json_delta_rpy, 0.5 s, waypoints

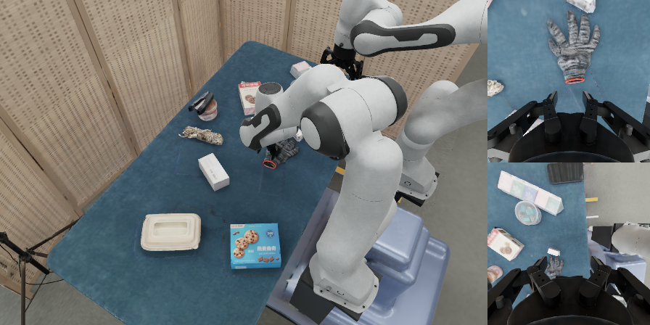R 327 -248 304, -2 -1 -100, -100 -2 2, 85. L 418 48 94, -1 -1 -100, -100 -7 1, 50. Camera -11 731 1176, 35 -45 -82, -79 -62 0

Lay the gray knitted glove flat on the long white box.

{"left": {"position": {"x": -11.0, "y": -15.9, "z": -41.8}, "rotation": {"roll": 0.1, "pitch": -0.2, "yaw": 3.8}, "grip": 1.00}}
